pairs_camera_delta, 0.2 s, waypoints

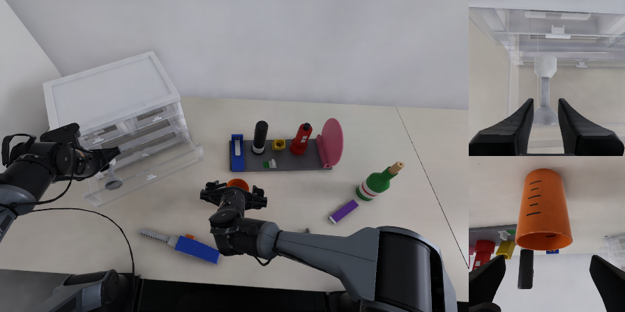R 3 89 631, 6 -22 97, -99 -13 3, 95. L -359 26 602, -17 10 98, 89 -42 20, 27. Camera 709, 1 -53 -85

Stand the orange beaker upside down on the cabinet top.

R: position x=-6 y=+36 z=+1 rotation rx=+0.0 ry=+0.4 rz=+0.8 grip=+1 | L: position x=+0 y=+0 z=+0 rotation rx=+0.0 ry=+0.2 rz=+0.4 grip=+1
